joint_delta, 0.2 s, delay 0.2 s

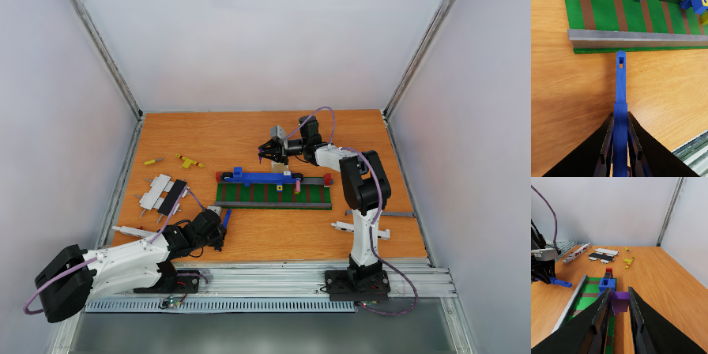R joints 19 119 77 12 -67 -31, 414 1 158, 1 98 -20, 100 -1 3, 21. L joints -51 54 15 -17 -8 -39, 161 142 32, 45 -35 -82, -23 -94 27, 15. Camera -173 -9 944, 52 0 -85, 0 -100 0

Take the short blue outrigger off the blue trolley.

R500500500500500500489 L501518475526510506485
